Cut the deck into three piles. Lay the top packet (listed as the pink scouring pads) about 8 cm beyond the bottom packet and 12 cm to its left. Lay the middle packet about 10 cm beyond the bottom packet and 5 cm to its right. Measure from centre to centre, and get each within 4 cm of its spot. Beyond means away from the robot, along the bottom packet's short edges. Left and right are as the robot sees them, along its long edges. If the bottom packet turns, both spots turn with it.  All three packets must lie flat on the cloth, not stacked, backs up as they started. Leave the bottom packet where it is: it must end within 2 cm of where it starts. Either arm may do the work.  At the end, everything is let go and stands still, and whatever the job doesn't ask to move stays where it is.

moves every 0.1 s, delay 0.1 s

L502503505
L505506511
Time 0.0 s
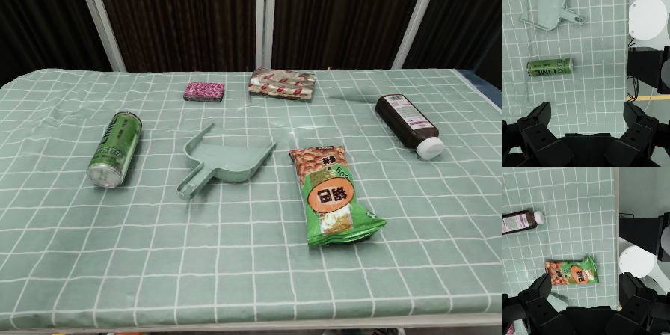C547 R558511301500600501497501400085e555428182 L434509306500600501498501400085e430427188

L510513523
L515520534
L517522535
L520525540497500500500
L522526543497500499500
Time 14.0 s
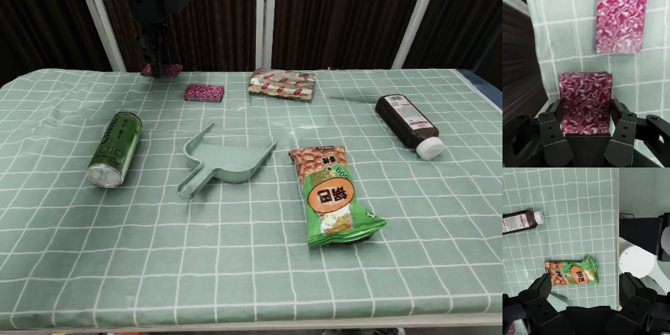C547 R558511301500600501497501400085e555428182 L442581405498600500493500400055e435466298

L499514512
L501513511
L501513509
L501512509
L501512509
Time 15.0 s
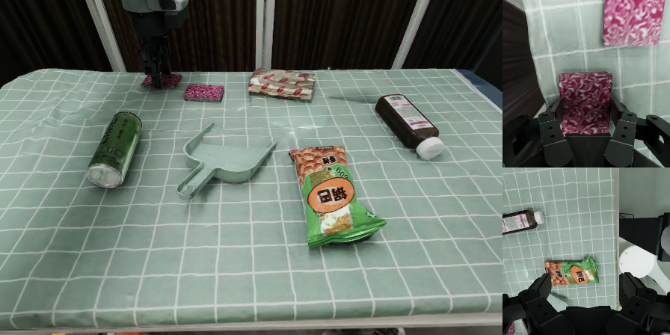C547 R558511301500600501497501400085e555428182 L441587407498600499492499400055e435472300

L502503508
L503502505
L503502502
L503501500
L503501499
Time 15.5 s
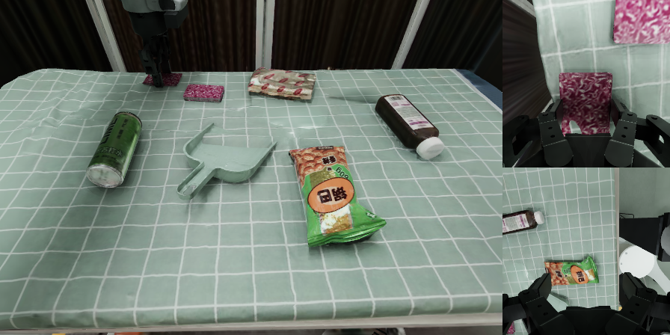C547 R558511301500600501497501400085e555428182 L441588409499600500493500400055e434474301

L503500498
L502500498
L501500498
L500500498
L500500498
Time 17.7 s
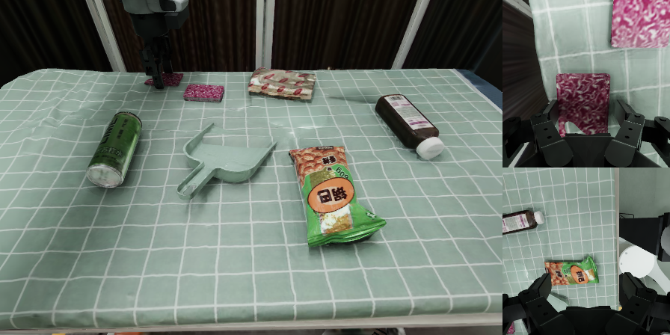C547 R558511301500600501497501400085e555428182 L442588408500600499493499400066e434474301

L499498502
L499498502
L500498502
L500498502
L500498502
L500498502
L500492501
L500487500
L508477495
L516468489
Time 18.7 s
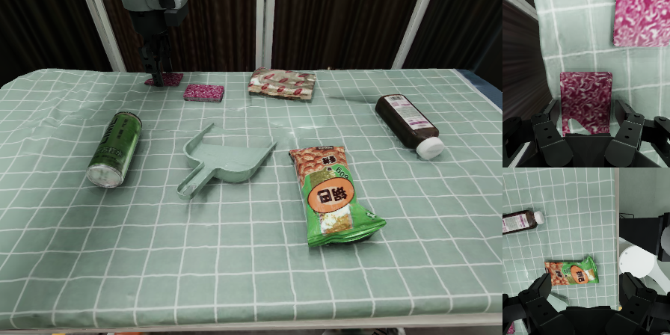C547 R558511301500600501497501400085e555428182 L442586410500600501493501400066e435472300

L528473480
L537480472
L541488468498499502500
L543496466498499502511
L542499467499499502511
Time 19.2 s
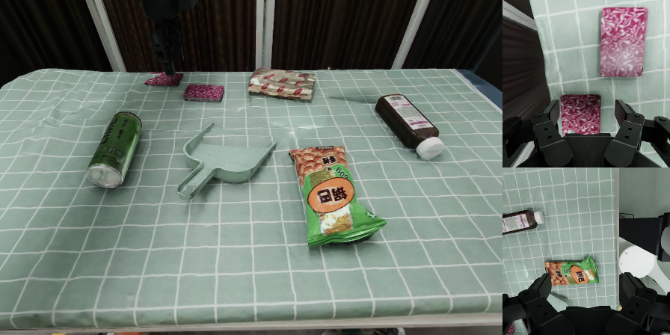C547 R558511301500600501497501400085e555428182 L455578404502600500491501400069e438465297

L533501472499499502508
L530502474
L526503476
L521503480
L517506483
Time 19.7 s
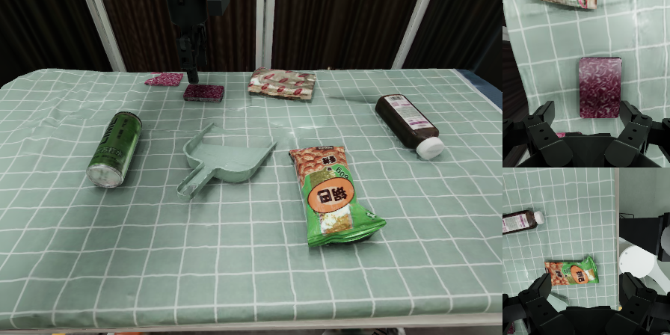C547 R558511301500600501497501400085e555428182 L469579396502600499491499400076e443461294

L514509486
L511510488
L507509491
L504510494
L501510496
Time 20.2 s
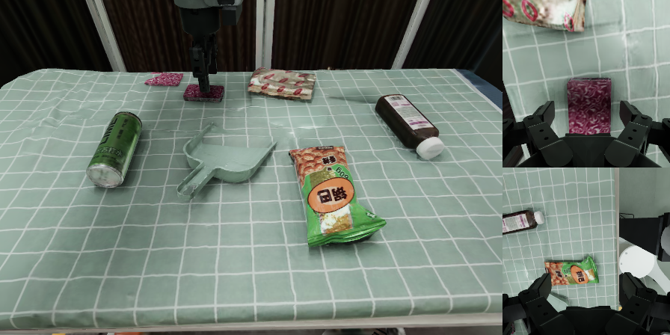C547 R558511301500600501497501400085e555428182 L474582392502600499491499400076e445460293

L500511498
L500513499
L500511500
L501513501
L501514501
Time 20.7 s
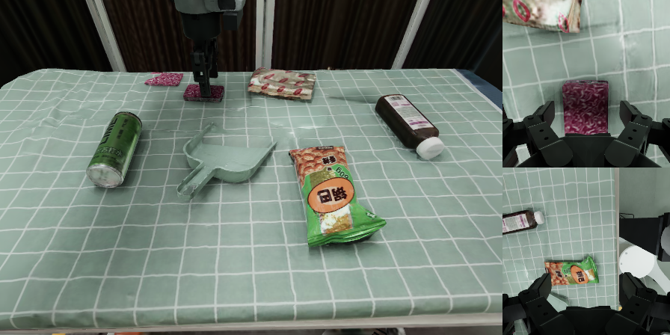C547 R558511301500600501497501400085e555428182 L474583391502600499491499400076e446461293

L501513501
L500511502
L500509502
L500508502
L500507503
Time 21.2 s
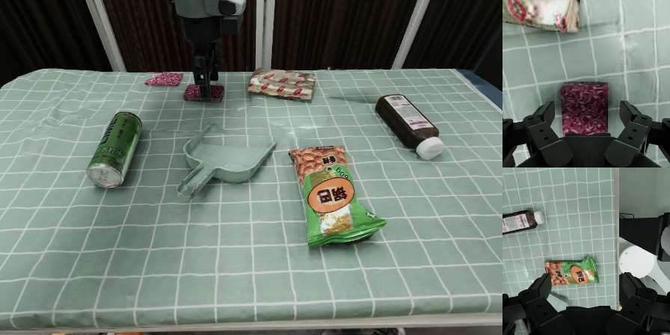C547 R558511301500600501497501400085e555428182 L474585391502600499491499400076e446461294

L500507502
L500507502
L499505503
L498503503
L497501504
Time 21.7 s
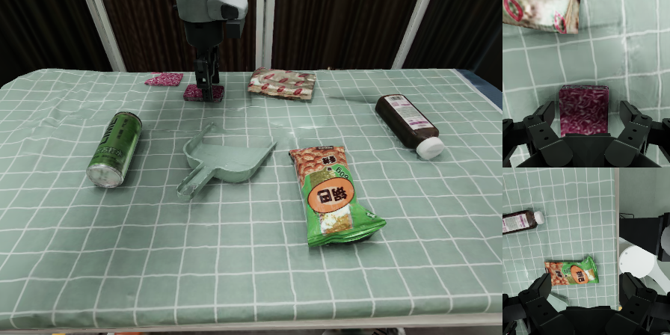C547 R558511301500600501497501400085e555428182 L474587391501600499492499400076e447462294

L498499504
L499498504
L500499502
hold
hold
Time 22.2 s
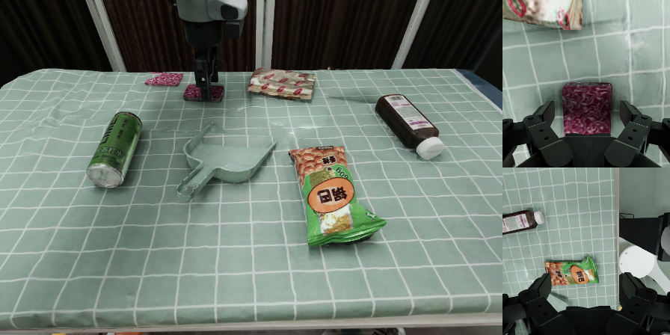C547 R558511301500600501497501400085e555428182 L474586392500600500492500400076e447462294

hold
L500500499500500500467
L500500499500500500467
L500499499500500500471
L500499499500500500480
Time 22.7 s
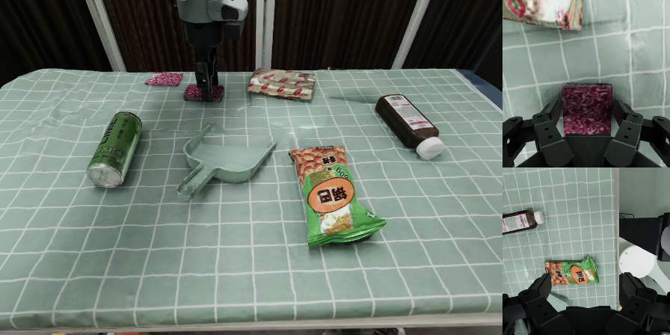C547 R558511301500600501497501400085e555428182 L474587392500600500492500400055e447462294

L500499499500500500489
L500500499500500500489
L500500499500500500489
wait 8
L500494499
L500487500
L508478510
L516468520
L524471530
L529478537
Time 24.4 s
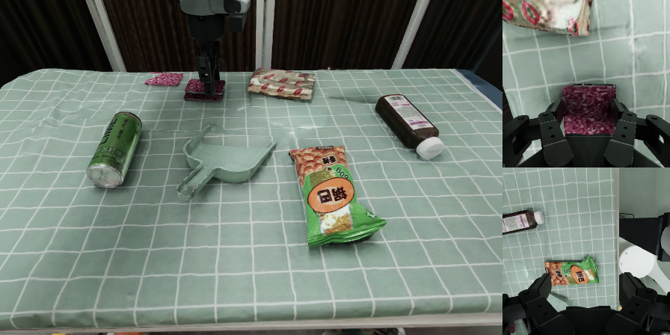C547 R558511301500600501497501400085e555428182 L476581396500600501492501400055e448464295

L529491538
L526508536
L521518532
L517522529
L512518524
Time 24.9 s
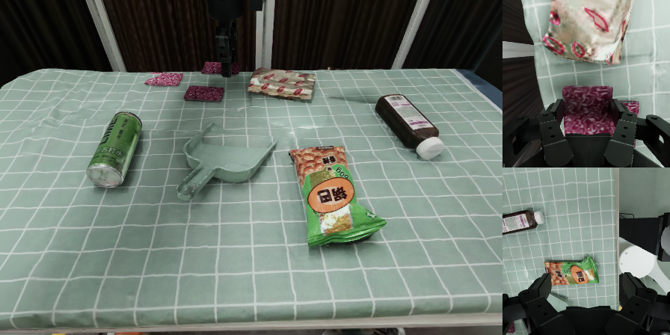C547 R558511301500600501497501400085e555428182 L485580405499600500492500400055e452473298

L508515519
L505512515
L504509511
L503508509
L503507507
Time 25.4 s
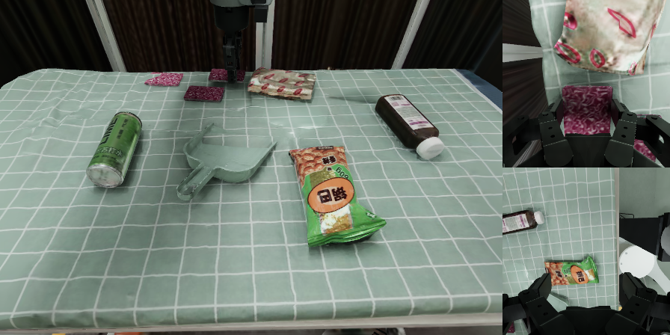C547 R558511301500600501497501400085e555428182 L487586409500600500492500400055e453483301

L502507506
L502508505
L501506504
L501503504
L501501504
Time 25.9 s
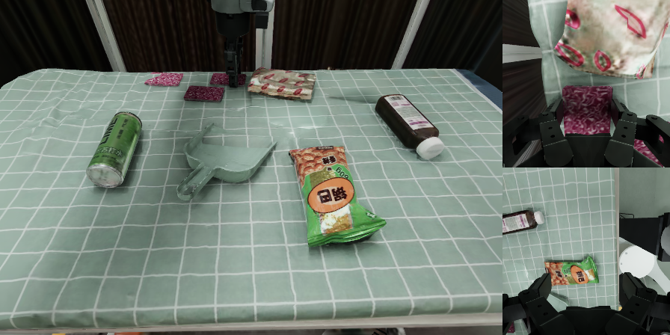C547 R558511301500600501497501400085e555428182 L487588410500600500492500400055e453487301

L501501504
L501501503
L501501503
L500501503
L500501503
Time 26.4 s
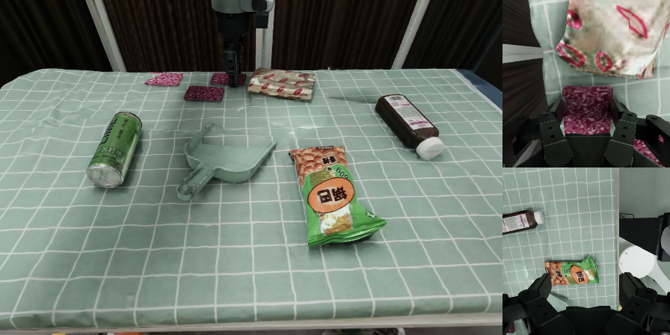C547 R558511301500600501497501400085e555428182 L487588410500600500492500400055e453488301

hold
hold
hold
L500501500500500500514
L500501500500500500511
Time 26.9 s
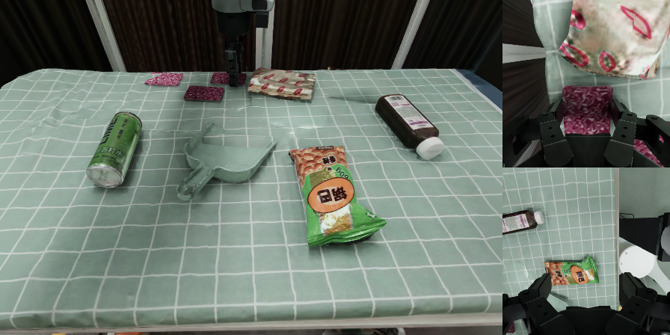C547 R558511301500600501497501400085e555428182 L487588411500600500492500400055e454489301

L500501500500500500511
hold
L500498500
hold
L500498500
L500498500
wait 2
L500498499
L501492499
L501485499
L500468499
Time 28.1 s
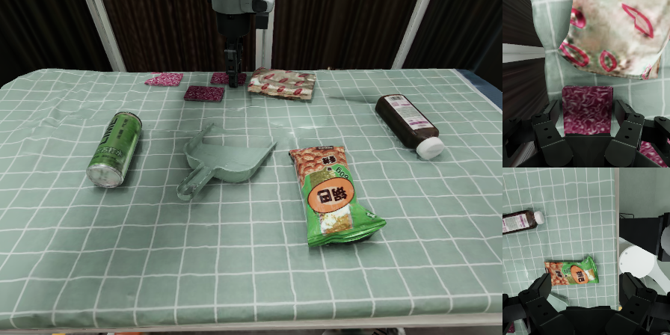C547 R558511301500600501497501400085e555428182 L487588411500600500492500400066e454488301

L500452498
L499442496499500500519
L498439493498500500519
L497450490497500500516
L497464488497500500507
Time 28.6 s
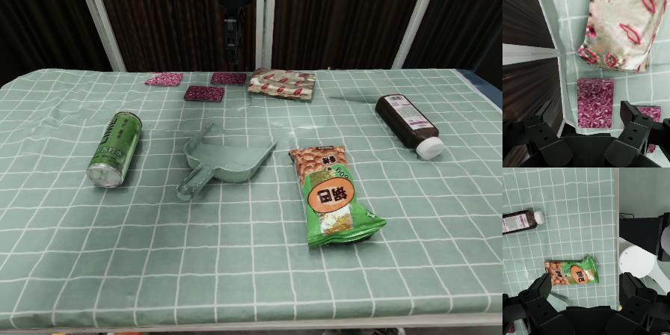C547 R558511301500600501497501400085e555428182 L488570414500600503492503400085e453482300

L497482487496500500500
L497494486496500500500
L498501487496500500500
L498501488497500500500
L498500489497500500500
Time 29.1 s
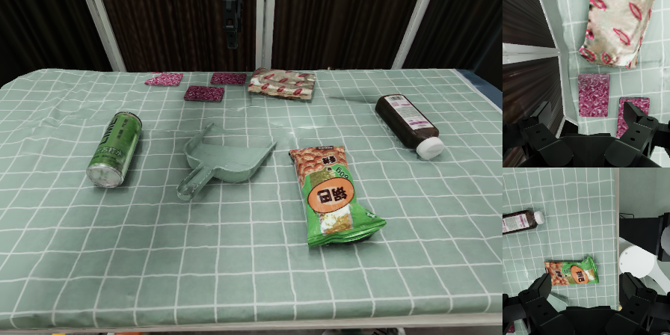C547 R558511301500600501497501400085e555428182 L488566413499600502492502400085e453479299

L498499490
L499498491
L499497492
L500497495
L500498497
